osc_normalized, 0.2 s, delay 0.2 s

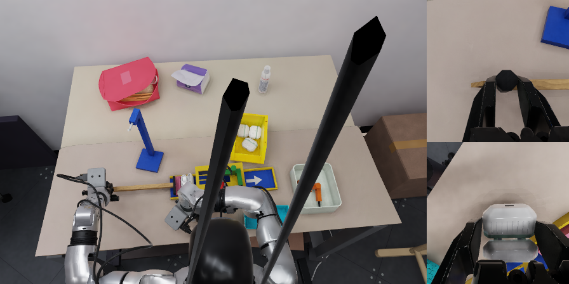R 236 73 37, 1 -1 -100, 69 73 0, 53. L 328 340 83, 71 6 -70, 4 -100 -4, 20. Camera -49 21 1004, 49 -3 -87, -5 -100 1

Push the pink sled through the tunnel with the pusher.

[0.004, 0.025, -0.002, -0.003, 0.009, -0.215, -0.03, 0.000, 0.000, 0.000, 0.000, 0.000, 0.000, 0.83]
